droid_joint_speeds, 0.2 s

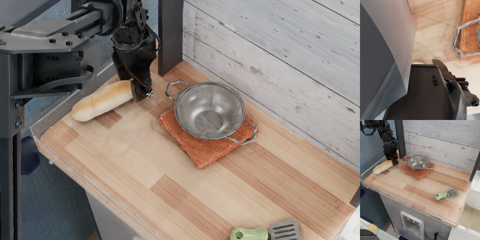R joints 31 32 0 1 54 46, 339 204 24, 2 1 -100, -28 -96 -1, 40. Camera 30 -173 624, 42 39 -82, 68 -74 0

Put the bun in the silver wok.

[0.00, 0.01, 0.02, 0.00, -0.05, 0.01, 1.00]
